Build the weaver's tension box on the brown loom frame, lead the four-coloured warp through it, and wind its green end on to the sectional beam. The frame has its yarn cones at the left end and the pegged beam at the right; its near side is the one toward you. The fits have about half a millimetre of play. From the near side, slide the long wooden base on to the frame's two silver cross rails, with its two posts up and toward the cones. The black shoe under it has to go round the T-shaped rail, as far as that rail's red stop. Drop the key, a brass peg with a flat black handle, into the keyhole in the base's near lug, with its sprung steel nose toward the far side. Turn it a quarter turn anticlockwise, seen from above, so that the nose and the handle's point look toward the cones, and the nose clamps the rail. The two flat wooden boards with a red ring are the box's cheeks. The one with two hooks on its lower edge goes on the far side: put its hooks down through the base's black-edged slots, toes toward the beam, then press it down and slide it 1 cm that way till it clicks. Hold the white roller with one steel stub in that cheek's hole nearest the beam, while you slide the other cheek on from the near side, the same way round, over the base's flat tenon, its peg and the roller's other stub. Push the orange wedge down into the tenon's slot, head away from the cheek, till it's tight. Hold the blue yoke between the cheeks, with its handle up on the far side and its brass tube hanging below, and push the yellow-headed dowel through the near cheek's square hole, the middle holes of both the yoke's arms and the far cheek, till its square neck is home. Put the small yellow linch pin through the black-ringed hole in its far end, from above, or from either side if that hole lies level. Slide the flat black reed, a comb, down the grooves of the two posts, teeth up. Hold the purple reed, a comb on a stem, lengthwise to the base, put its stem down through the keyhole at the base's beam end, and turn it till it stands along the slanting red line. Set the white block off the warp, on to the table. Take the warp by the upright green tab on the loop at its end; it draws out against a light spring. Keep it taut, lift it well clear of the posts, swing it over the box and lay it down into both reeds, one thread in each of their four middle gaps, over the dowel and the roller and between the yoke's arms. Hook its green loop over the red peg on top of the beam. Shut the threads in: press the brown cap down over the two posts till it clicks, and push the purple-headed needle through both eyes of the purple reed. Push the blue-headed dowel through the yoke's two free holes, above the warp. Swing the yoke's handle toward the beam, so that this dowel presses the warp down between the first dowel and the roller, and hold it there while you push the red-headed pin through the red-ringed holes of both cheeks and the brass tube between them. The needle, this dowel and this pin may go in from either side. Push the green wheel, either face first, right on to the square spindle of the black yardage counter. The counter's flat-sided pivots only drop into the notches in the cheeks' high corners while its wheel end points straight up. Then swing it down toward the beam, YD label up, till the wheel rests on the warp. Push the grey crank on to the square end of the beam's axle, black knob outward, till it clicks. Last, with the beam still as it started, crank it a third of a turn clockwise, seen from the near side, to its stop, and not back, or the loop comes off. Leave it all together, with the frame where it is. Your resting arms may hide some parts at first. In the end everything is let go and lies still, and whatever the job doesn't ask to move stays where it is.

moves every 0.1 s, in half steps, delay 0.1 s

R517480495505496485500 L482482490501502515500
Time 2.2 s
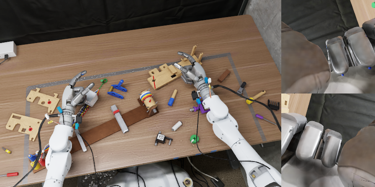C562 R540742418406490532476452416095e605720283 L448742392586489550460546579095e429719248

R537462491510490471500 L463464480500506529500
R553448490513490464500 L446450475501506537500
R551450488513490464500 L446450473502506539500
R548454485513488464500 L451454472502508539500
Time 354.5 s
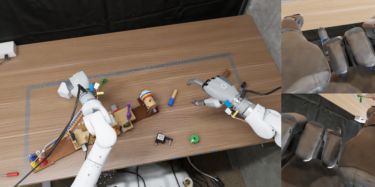C562 R552727371448578534523551417057e645683261 L448748396500591541416478550032e451723261

L532554545511472478500
L516534530507482487500
L513534527504484489500
L507534534508482489500
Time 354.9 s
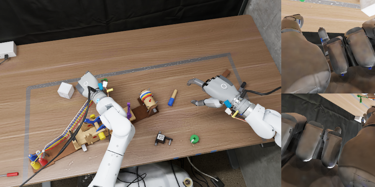C562 R552727371448578534523551417057e645683261 L452756403503588547408485535032e467722268

L514536533506484489500
L507526524504488491500
L505522517501492494500
L503520515
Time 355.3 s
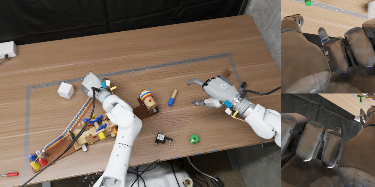C562 R552727371448578534523551417057e645683261 L454763408505587550404490527032e475719274

L503518513500498498500
L502512511
L502510509502498498500e491492514
L502510509e489492514
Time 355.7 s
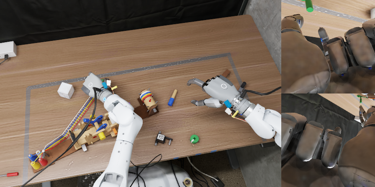C562 R552727371448578534523551417057e645683261 L455767410506586550404492525032e476717276

L498506510
L502506511502498502500
L503504507
L505500503
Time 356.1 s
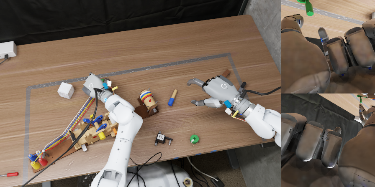C562 R552727371448578534523551417057e645683261 L454769411504586551403490524032e475716278

L502496502
L502496502
L502496502
L502496502
L502496502
hold
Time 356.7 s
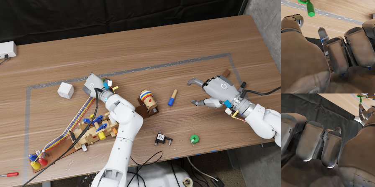C562 R552727371448578534523551417057e645683261 L454769411504586551403490524032e476716279

hold
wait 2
L501514504498508502495
L502524509497512504495
L499528506497512504500
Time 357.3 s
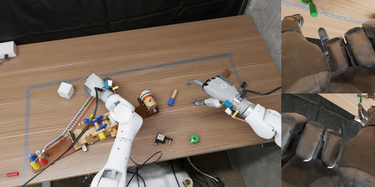C562 R552727371448578534523551417057e645683261 L455771412506586550405490528030e475716279

L499516504498508502500
L499512504
L501514504
L501516504
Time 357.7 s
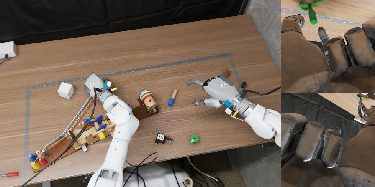C562 R552727371448578534523551417057e645683261 L455774413507587549406489532030e473715279

L501516504
L499510504e490494510
L500506502500500500491e488496510
L497502504501500504491
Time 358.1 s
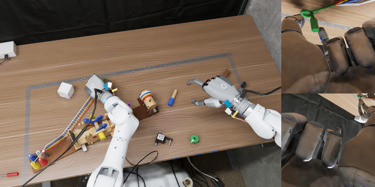C562 R552727371448578534523551417057e645683261 L455776413507587549406490531024e473714281

L499504504
L502506502
L502502502500500500481
L500500500500500500481
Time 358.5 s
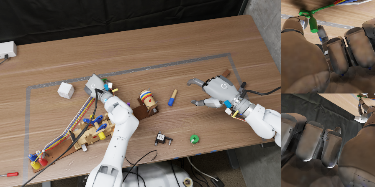C562 R552727371448578534523551417057e645683261 L455777414506587550406488531010e472713282

L500500500500500498494
L500502500500500498494
L500504498498500500494
L498504498
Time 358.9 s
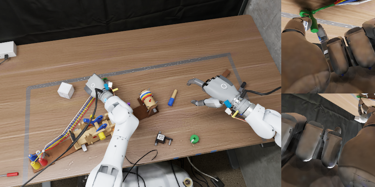C562 R552727371448578534523551417057e645683261 L455777414506587549406489531010e472713282

hold
hold
hold
R487506505496494491521 L503470507500506498494
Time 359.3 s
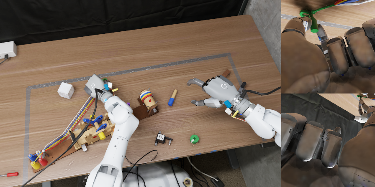C562 R552727371448578534523551417057e645683263 L455777414506587549406489531010e472714282

R473510511493488482521 L505442513502510498494
R473504513496488481510e490508537 L503434513504508499494
R472504515496488481500e487522534 L508436512504508499494
R466498518495486483500 L508432512504510499494
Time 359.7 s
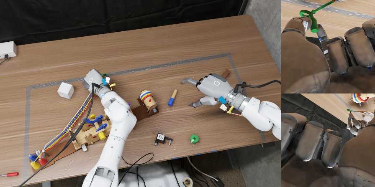C562 R547731372457587525536542417077e643682269 L456766416511586549408491537010e468716280

R470494518497486485500 L506438511504508499494
R470498518497486483500e478524547 L504434509504508499494
R468504518494486478500e471538551 L507428507505508497494
R466494518497488485500 L502432509507506497494
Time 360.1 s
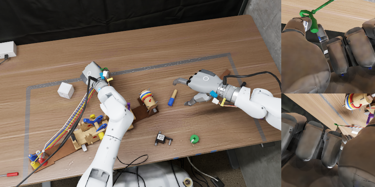C562 R541733374467593516550531419077e640685278 L457754418515585550410491542010e463717278

R467490522497486485500 L503432505507504497494
R465500520494484480500 L504428501507502497494
R468496518497488485500 L504432503509502498494
R465492520497488485500 L506430499509502496494
